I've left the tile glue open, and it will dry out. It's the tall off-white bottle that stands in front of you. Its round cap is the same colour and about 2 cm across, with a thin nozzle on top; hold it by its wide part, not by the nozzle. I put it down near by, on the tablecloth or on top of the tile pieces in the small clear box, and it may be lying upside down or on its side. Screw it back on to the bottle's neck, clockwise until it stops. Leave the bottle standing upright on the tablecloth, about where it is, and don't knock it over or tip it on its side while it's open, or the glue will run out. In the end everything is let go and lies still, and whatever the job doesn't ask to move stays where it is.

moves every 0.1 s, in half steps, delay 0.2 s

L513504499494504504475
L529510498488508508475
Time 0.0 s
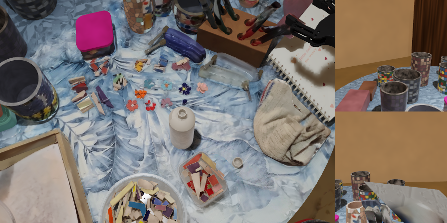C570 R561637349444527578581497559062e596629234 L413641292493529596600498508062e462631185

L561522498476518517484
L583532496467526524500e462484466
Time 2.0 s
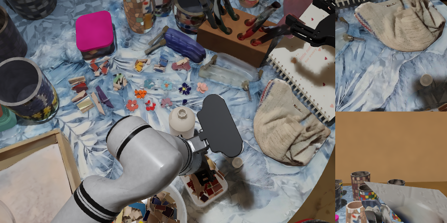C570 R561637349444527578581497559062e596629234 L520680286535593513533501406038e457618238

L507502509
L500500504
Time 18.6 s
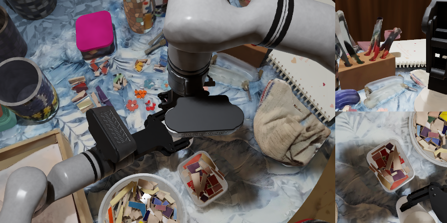C570 R505658305500600500400500501022e556584297 L507676306577542549554500416052e438620217

R500496500500556500490
R500502500500556500490
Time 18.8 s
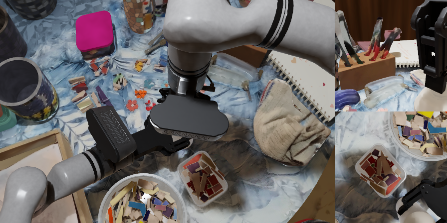C570 R505658305500600500403500523022e556585297 L507676306577542549554500416052e438620217

R500506500500558500490
R500506500500558500490
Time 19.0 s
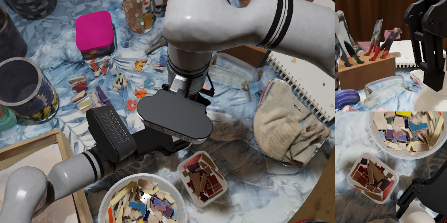C570 R505657305500600500410500543022e556586297 L507676306577542549554500416052e438620217

R500506500500558500490
R500504500500558500490
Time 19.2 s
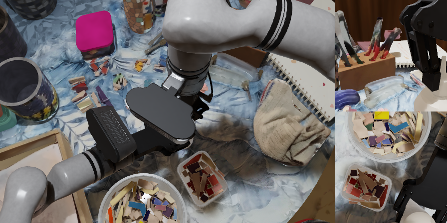C570 R505658305500600500421500562022e555587296 L507676306577542549554500416052e438620217

R501502498500556500490
R503498499500558500490
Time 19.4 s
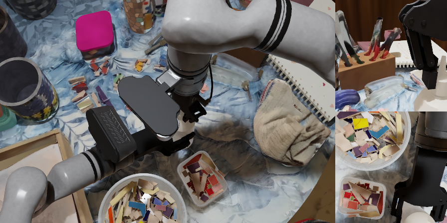C570 R505658305500600500437500577022e555588296 L507676306577542549554500416052e438620217

R502498501500558500490
R500502500500556500490
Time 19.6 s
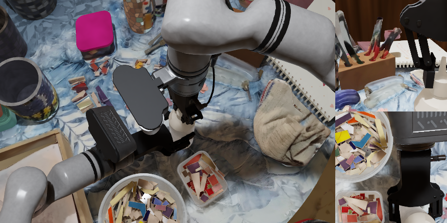C570 R505658305500600500455500589022e555589295 L507676306577542549554500416052e438620217

R501506498498556499490
R501506498498558499490
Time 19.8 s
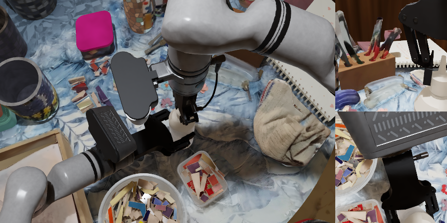C570 R505658305499600500475500597022e554589295 L507676306577542549554500416052e438620217

R500506500500558500490
R500508500500558500490
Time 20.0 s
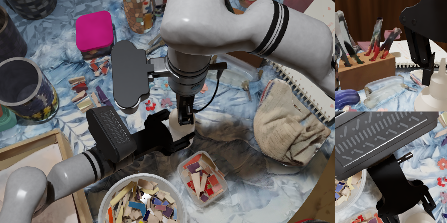C570 R505658305500600500497500600022e554590294 L507676306577542549554500416052e438620217

R501506498500556500490
R501504498500558500490
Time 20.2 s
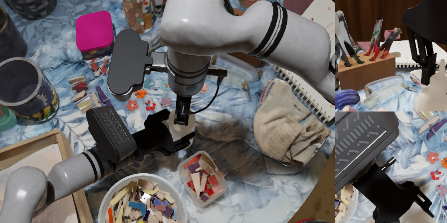C570 R505659305500600500519500598022e553592294 L507676306577542549554500416052e438620217

R501498498498558499490e499494502
R501494498498556499490e500490504
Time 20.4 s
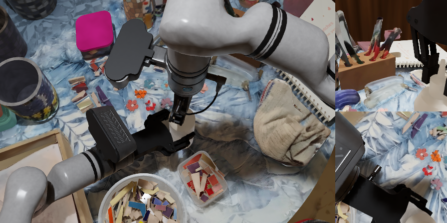C570 R505659306499600500539500592022e553592293 L507676306577542549554500416052e438620217

R501494498500556500490
R501498498500558500490
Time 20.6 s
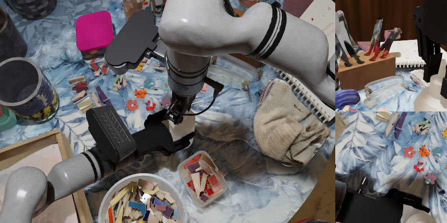C570 R505659305500600500559500581022e553592293 L507676306577542549554500416052e438620217

R498504499500558500490
R498506499500556500490
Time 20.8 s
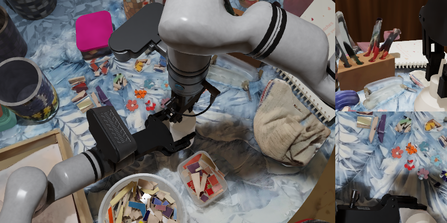C570 R505658305500600500575500567022e553592293 L507676306577542549553500415052e438620217

R500506500500556500490
R500500500500500500490
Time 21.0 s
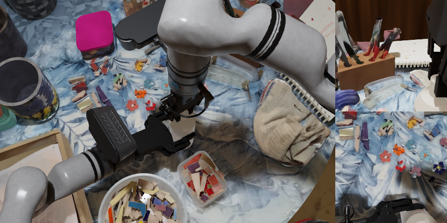C570 R505659305500600500587500549022e552593292 L507676306577542549553500416052e438620217

R500500500500500500490
R500498500500516500490
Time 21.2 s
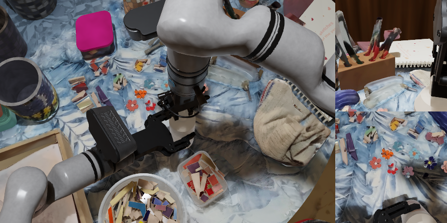C570 R505659306500600500592500538022e552594292 L507676306577542549554500416052e438620217

R500498500500508500490
hold
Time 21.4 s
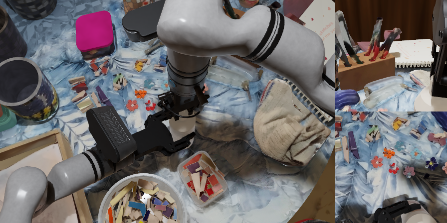C570 R505659306500600500593500537021e552594292 L507676306577542549554500416052e438620217

hold
R500498500500500500518 L498500499500500500514
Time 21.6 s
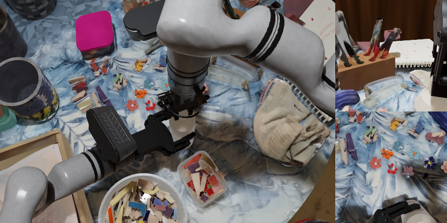C570 R505659306500600500594500535021e552594292 L507676306577542549554500416052e438620217

R500498500500500500518 L498500499500500500510
R500500500500500500516 L500500500500500500508
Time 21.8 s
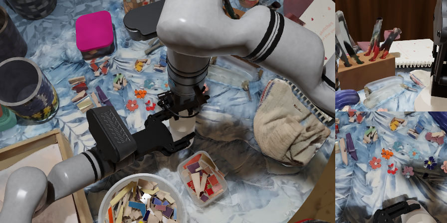C570 R505659306500600500594500535022e552594292 L507676306577542549554500416052e438620217

hold
hold
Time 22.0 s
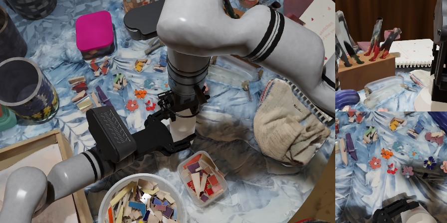C570 R505659306500600500594500535036e552594292 L507676306577542549554500416060e438620217

hold
hold
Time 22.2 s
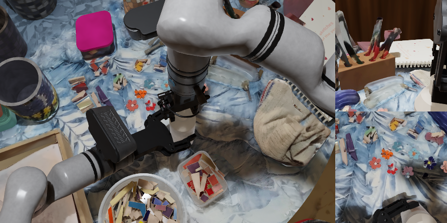C570 R505659306500600500594500535038e552594292 L507676306577542549554500416060e438620216

R500492500 L491496495
R500484500 L484492492
R498464499 L465482480
R497448501 L450472468
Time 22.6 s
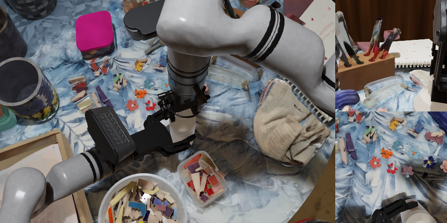C570 R505658305500600500594500535038e552593292 L506675306577542549553500415060e437620216

R497438503e499450519 L438464465
R499436502e503446520 L440458466
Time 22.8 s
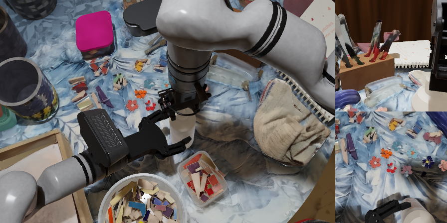C570 R506654305500600500594500535038e551591293 L503673303577542548553500415060e434619213

R500446504 L451462472
R500456504 L460470476
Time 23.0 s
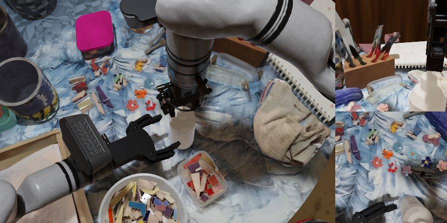C570 R505648305500600500594500535038e551587294 L497669300577542549553500415060e430617209

R499470502 L474480484
R499480502 L483488489
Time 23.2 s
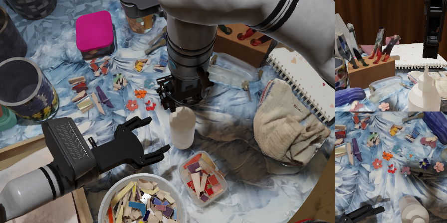C570 R505643305500600500594500535038e551583295 L492665297577542549554500416060e427615206

R500490500e510478508 L494494493
R499494502e510482508 L499496497
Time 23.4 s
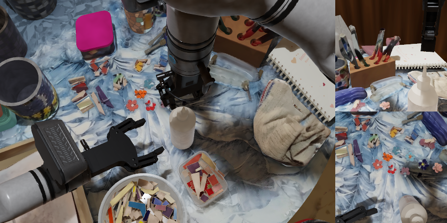C570 R505641305500600500594500535038e550581296 L490663296577542549554500416060e426613204

R499496504
hold
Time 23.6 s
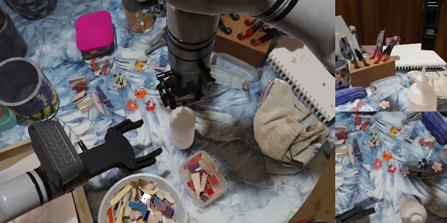C570 R505640305500600500594500535038e551580296 L489663295577542549554500416060e425613203

hold
hold
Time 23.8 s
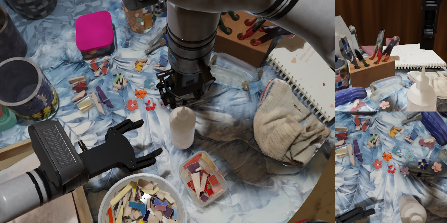C570 R505640305500600500594500535038e551579297 L489663295577542549554500416060e425613203

hold
hold
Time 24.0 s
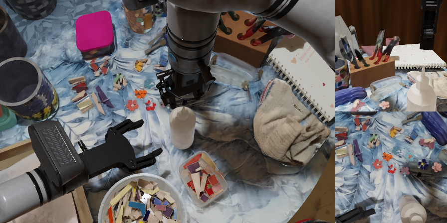C570 R505640305500600500594500535038e551579297 L489663295577542549554500416060e425613203

hold
hold
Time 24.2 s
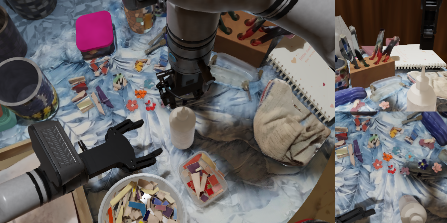C570 R505640305500600500594500535038e551579297 L490663295577542549554500416060e425613203

hold
hold
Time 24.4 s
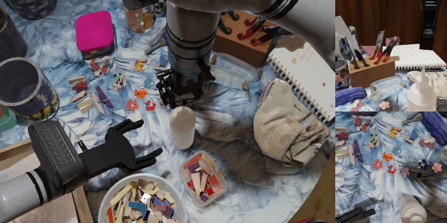C570 R505640305500600500594500535038e551579297 L490662295577542549554500416060e425613203

hold
hold
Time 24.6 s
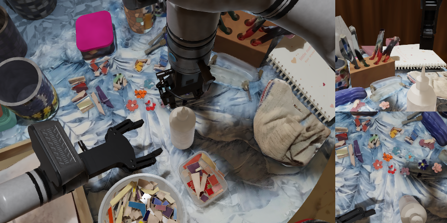C570 R505640306500600500594500535038e551579297 L490662295577542549554500416060e425613203

hold
hold
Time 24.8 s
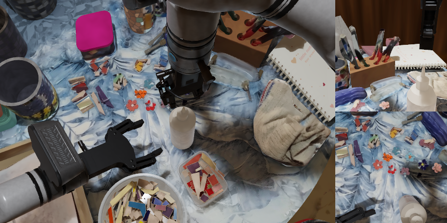C570 R505640306500600500594500535038e551579297 L490662295577542549554500416060e425613203

done
